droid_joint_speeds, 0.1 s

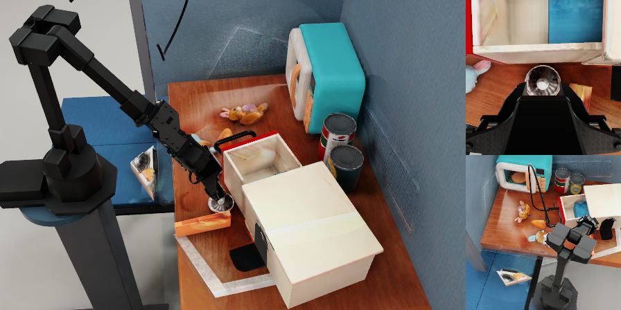R joints -18 2 45 31 28 -62, 273 -49 69, 37 13 -92, 33 -95 -1, 33. Camera 267 -642 810, 5 67 -74, 100 -7 0

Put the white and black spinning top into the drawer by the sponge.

[0.07, -0.05, -0.01, 0.09, -0.02, -0.12, 0.37]
